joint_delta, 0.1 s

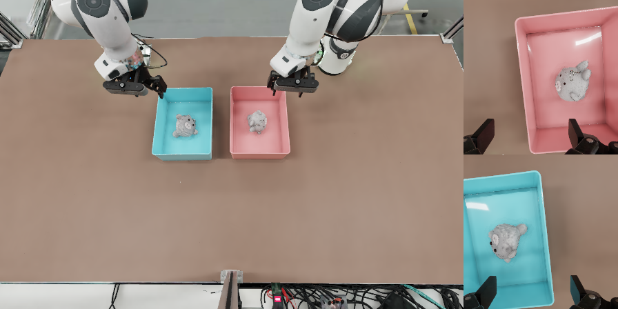R joints 27 -21 7 -144 2 124 38, 350 -291 250, 0 -1 -100, -9 -100 1, 86. L joints -5 -14 -38 -136 -7 125 -31, 349 209 248, 3 2 -100, -11 -99 -2, 86. Camera 826 24 936, -34 -2 -94, 0 100 -2

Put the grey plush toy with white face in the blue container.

R499499495501505500495499 L492484512496472483531501
